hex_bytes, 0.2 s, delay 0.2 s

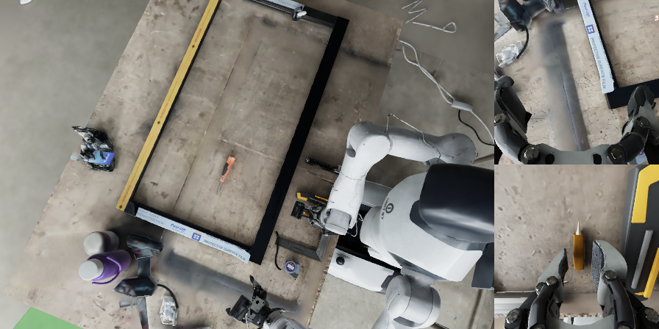R 282 1434 45, -25 97 9, 35 0 94, 28. L -23 1193 -228, -69 57 45, 56 2 83, 120. Camera 1451, 0 98 18, 100 0 0

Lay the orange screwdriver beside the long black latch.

80F7F97EE800800800C25800800800800800800000
